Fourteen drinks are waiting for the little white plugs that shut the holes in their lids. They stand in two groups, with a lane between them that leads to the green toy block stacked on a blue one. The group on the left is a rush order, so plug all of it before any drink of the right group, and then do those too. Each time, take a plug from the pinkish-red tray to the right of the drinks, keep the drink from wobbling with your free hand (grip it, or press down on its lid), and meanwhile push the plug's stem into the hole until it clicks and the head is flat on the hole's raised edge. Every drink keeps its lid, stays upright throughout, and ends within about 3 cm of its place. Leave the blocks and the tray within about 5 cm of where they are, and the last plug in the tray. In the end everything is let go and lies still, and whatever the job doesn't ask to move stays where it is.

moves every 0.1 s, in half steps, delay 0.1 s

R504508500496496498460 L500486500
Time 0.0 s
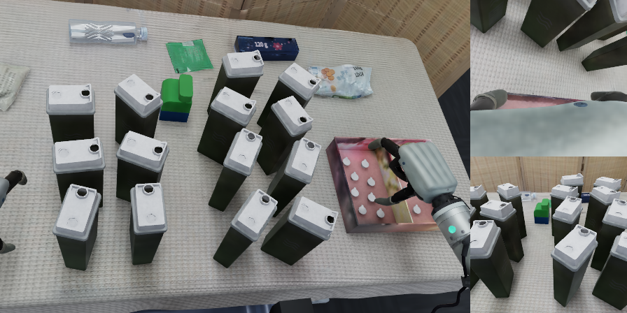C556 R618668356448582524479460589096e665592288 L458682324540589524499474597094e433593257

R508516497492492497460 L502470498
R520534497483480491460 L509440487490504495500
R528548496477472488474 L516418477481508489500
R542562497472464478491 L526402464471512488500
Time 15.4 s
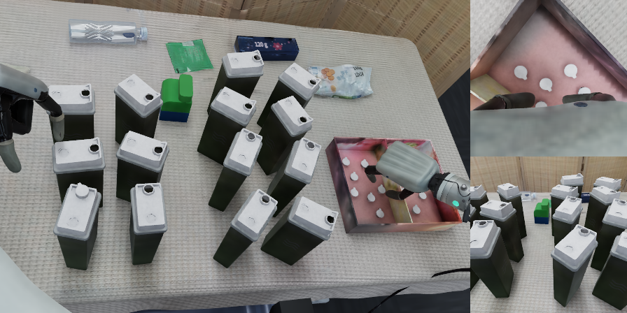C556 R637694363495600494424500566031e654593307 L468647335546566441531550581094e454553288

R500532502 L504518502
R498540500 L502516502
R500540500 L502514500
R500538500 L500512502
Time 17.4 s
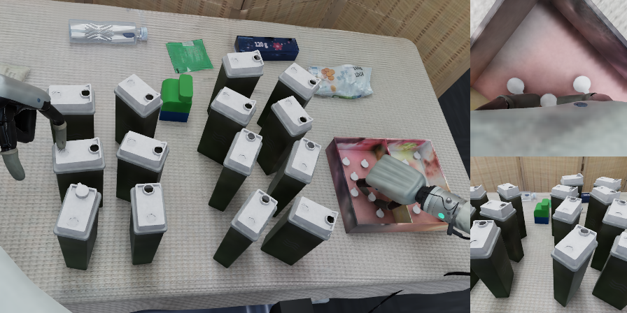C556 R636704362495600493424501565017e652603305 L468652335546566441532550581094e453556289

R502430506 L496504500
R502434504 L498504500
R500460504 L498504498
R502486504 L498504498
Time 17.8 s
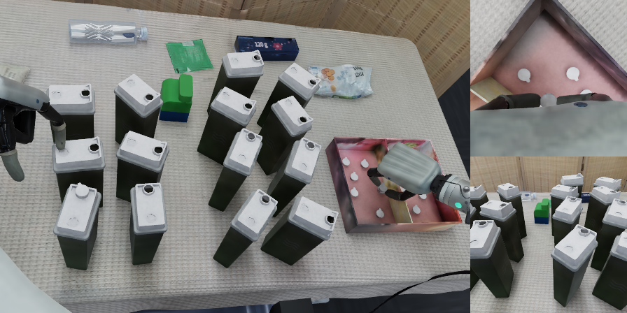C556 R637692363495600494425500566017e655591306 L468653335547566441532549581094e453556289

L498502498
hold
L498504498
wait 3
R496486500
R494472498
R474442498502494500490
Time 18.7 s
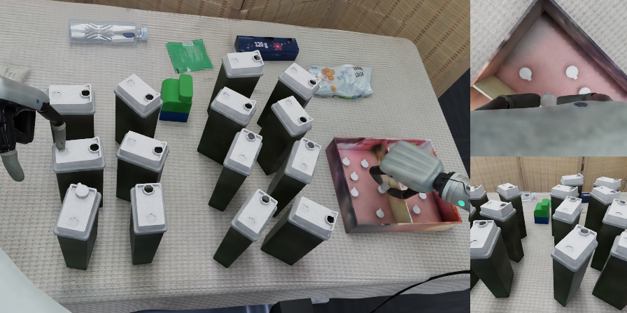C556 R636689362495600493425500566017e655587307 L468653335547566442532549581094e453557289

R455420493502488502490
R429406489500482502490
R415404484502478500490
R403406483502476502490
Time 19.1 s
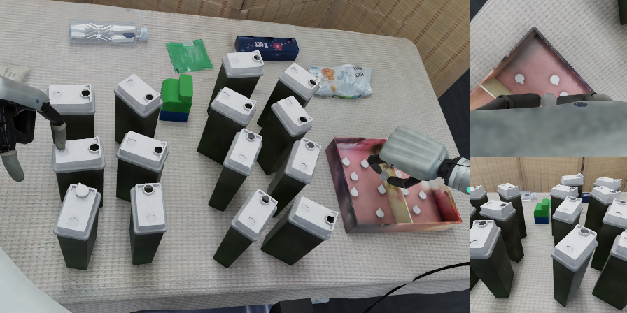C556 R625674360495600493419499558017e652572307 L468653335547566442532549581094e453557289

R400412481500478502490
R392420481502476502490
R386426482502474502490
R381436484502474500490
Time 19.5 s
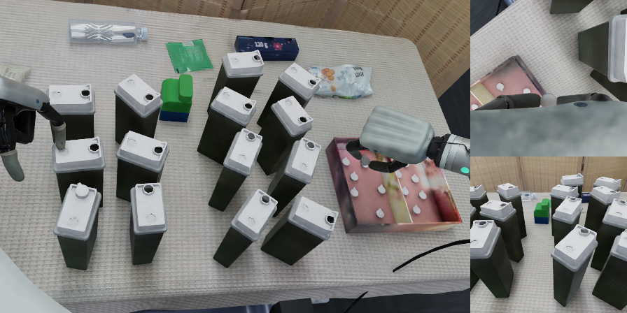C556 R604657356494600493410498543017e646556306 L468653335547566442532549581094e453557289

R377442487502474500490
R373454485500474500490
R371462487502474500490
R367470487500474500490
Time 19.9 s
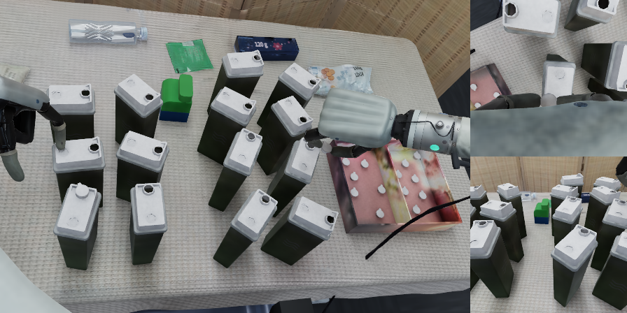C556 R578646353496600493403498526017e637547307 L468653335547566442532549581094e453557289

R365478485500474500490
R363486488502474500490
R363490486500474500490
R361496486500474498490
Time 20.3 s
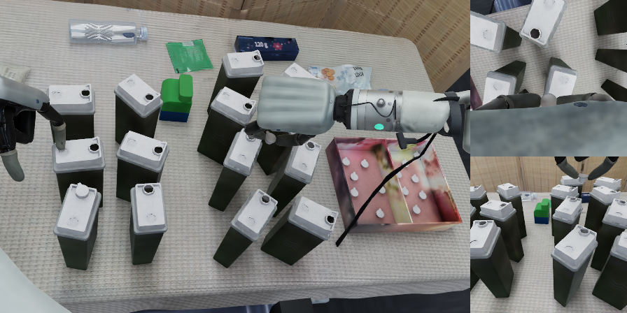C556 R551642350497600492400498509017e626547314 L468653335547566442532549581094e453557289

R361500488502472498490
R361504488502472498490
R363508490502474498490
R365514489502474498490
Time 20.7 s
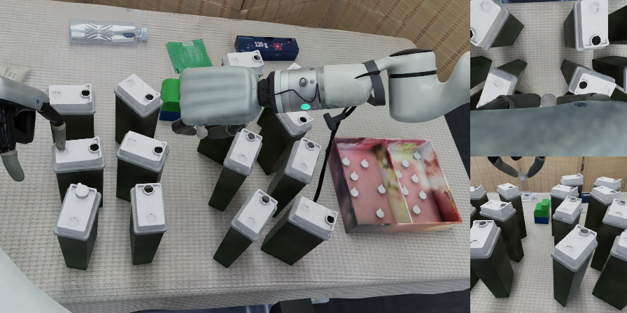C556 R523642348499600491400499491017e607551321 L468653335547566442532549581094e453557289

R365518489502474498490
R371528487502474498490
R377536489504474498490
R415546490504482498490
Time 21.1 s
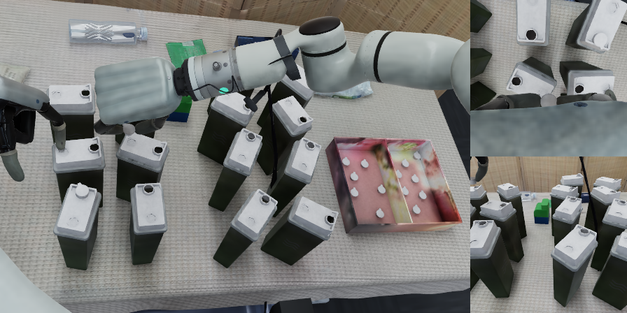C556 R496645347502600491403499475017e584561322 L468653335547566442532549581094e453557289

R449550490504488498490
R482540495
R494528496
R500520500
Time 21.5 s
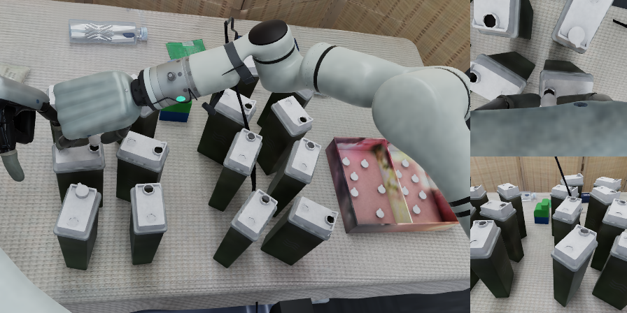C556 R486653346503600493405501468017e573573321 L468653335547566442532549581094e453557289

R500518500
R500514500
R500512498
R500512498
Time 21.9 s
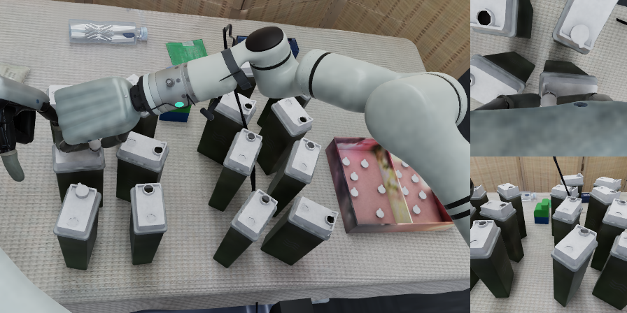C556 R486656346503600493405501468017e572576321 L468653335547566442532549581094e453557289

R500514498
R504514498
R506512498
R506510498
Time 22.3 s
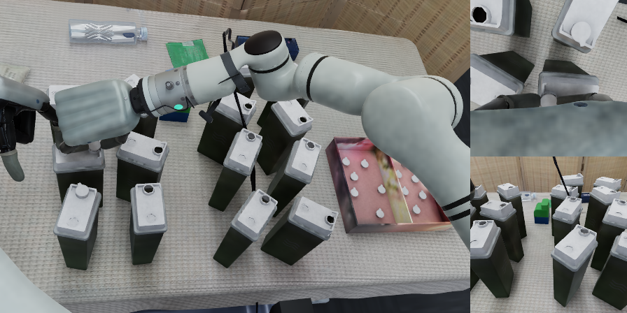C556 R486657346503600493405501468017e572577321 L468653335547566442532549581094e453557289

R504508498 L496502498
R504508498 L496502498
R504506498 L496502498
R504506498 L496502498
R504508498 L496502498
R504506498 L496502498
R504506498 L498502498
R502502498498500500524 L498502498
R500500500498500500524 L496502498
R500500500500500498514 L496502500
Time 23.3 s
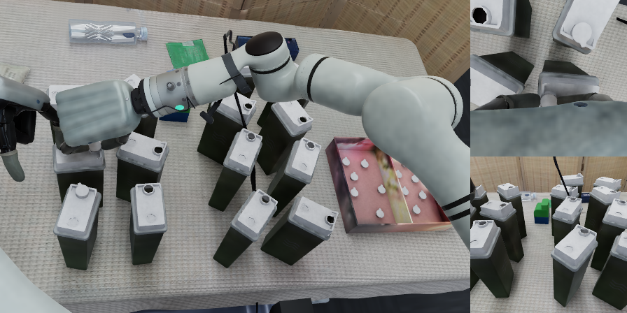C556 R486658346503600492405500468023e573578322 L468653335547566441532549581094e453557289

R498496500500500500505
R498488498
R498480498
R516462503500504502500
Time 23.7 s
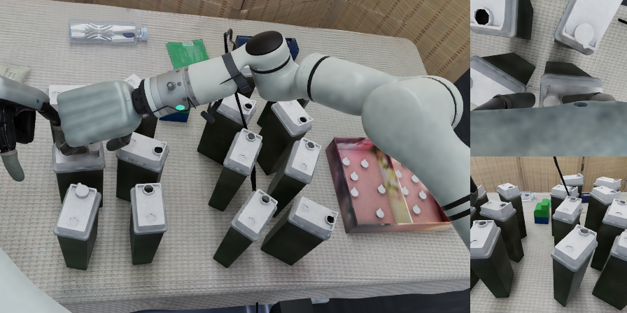C556 R487658346503600492405501468031e573577322 L468653335547566442532549581094e453557290

R533448510500508502500
R576446521496518502500 L498498498
R610452528496526502500 L500492498
R633464533494532502500 L498472502500498502500
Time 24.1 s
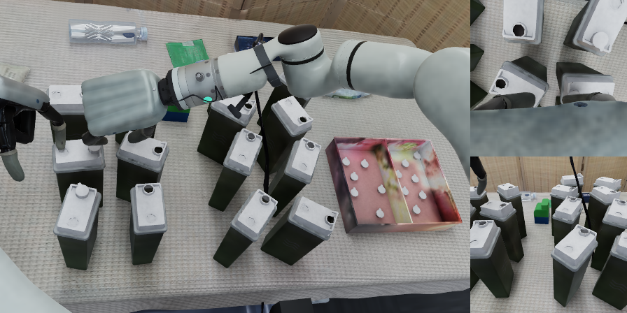C556 R498650348503600491403500475031e583565323 L468653335547566441532549581094e453556289

R632468529494534504500 L499454508502496502500
R636476531494534502500 L500448530508482497500
R636478531494534502500 L501452544512470495500
R636484531496534504500 L497464566516458497500
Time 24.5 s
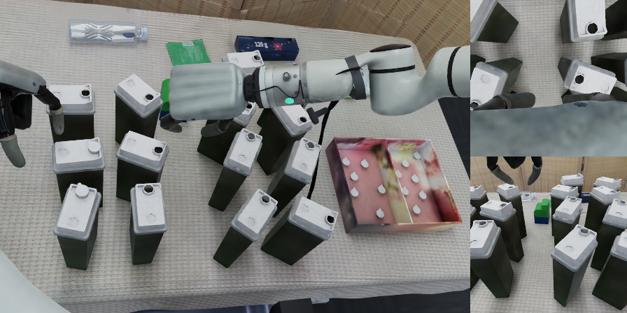C556 R526645353499599488400499497031e607554322 L468645338552567448524547585094e454551287

R638488530494534504500 L498474580520450499500
R638494530494534504500 L499500576518452499500
R639500532496532502500 L501520566514458499500
R638510528496534502500 L501528540506472500500
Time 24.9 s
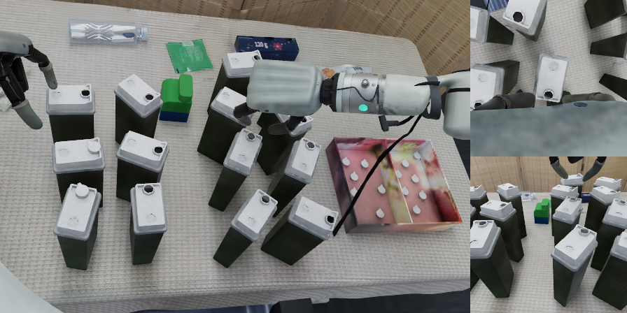C556 R555645359494599485402497520031e625550317 L467643354565572476495536593094e455547283

R638516530498534502500 L504526522502484498500
R636528529494536502500 L503514510502494498500
R634536531496534502500 L502502504
R630550531496534502500 L502496502
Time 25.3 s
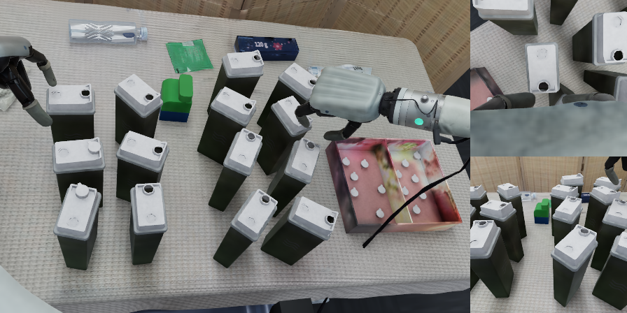C556 R583650364489598484410497543031e637552312 L467648357567572484486534593094e453549283

R624562529496534502500 L502494502
R616576526496532500500 L502496502
R610584524494532500500 L500496504
R600596523494530502500 L502496502
